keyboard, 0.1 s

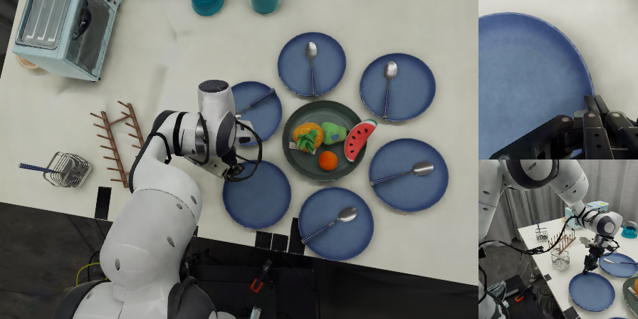R -175 896 61, -6 84 -55, -85 24 47, 4. Camera 926, -15 98 12, 99 15 0

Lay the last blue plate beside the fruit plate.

> f1 x4
